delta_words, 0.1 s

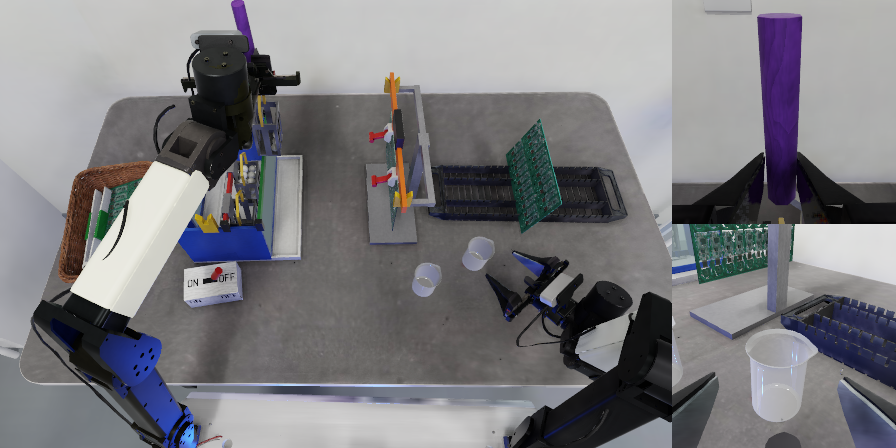R 320 794 329, -62 18 76, 78 -1 63, 74. L -146 454 546, 0 21 98, 100 -1 0, 18. Camera 870, -2 88 48, 100 2 0

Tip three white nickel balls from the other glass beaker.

R right 0 open 1 L left 13 up 2 away 28 tipaway 1 close 18
